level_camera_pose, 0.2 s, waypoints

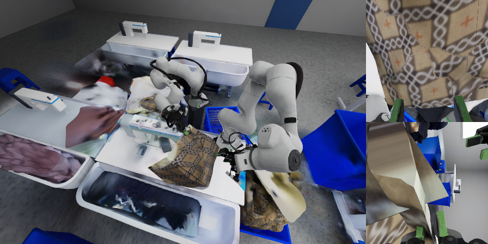R 22 756 464, 61 25 -75, 15 -97 -20, 16. L 212 700 280, -43 83 36, -76 -55 35, 55. Camera 1078, 0 80 60, 100 0 0
R505689366561525425515403480016 L553675320457583536424445535055

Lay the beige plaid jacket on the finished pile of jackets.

R505689366560525424515403479000 L540683329455582534424444533055
